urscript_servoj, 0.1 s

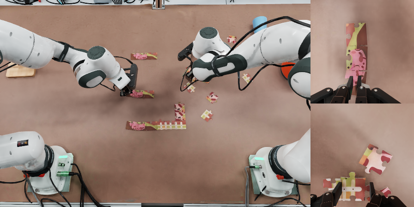R joints 27 26 9 -123 -5 148 -4, 453 -187 35, -1 0 -100, 69 -72 -1, 54. L joints 12 29 -48 -140 30 164 34, 363 160 39, -3 -26 -96, -100 7 1, 12. Camera -87 6 1038, 35 2 -94, 1 -100 -2
servoj([0.4706, 0.4547, 0.1612, -2.1448, -0.0874, 2.5823, -0.0646]) # right
rq_move(99) # right
servoj([0.2043, 0.5055, -0.8323, -2.4463, 0.5268, 2.8622, 0.5993]) # left
rq_move(221) # left

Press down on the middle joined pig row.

servoj([0.5377, 0.5009, 0.2278, -2.0678, -0.1698, 2.5413, -0.1896]) # right
rq_move(132) # right
servoj([0.3165, 0.5325, -0.8850, -2.5048, 0.5264, 2.9619, 0.6823]) # left
rq_move(220) # left
